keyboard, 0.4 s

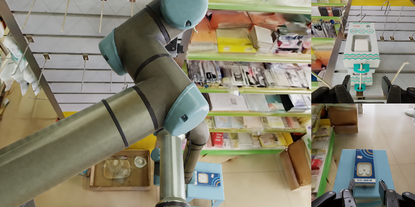R 336 1418 404, 71 70 -5, -7 0 -100, 45. L 55 437 542, -4 71 70, -100 0 -6, 58. Camera 2081, 8 85 53, 100 -9 0

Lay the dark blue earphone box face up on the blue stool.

R> x1 L> a14 r18 s33 x1
